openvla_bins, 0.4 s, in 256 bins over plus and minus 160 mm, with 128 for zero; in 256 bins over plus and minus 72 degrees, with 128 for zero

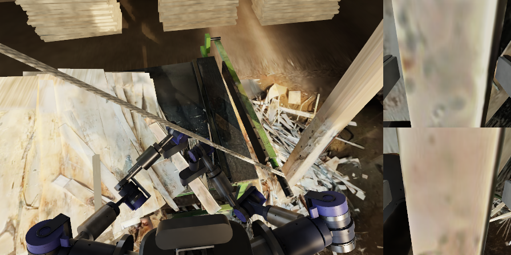R 14 296 1263, 1 57 82, 82 -47 31, 90. L -87 172 1352, 3 57 82, 83 -47 30, 73. Camera 2148, -2 -57 -82

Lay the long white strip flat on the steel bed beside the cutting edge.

128 128 128 128 128 128 93 128 128 128 128 128 128 90
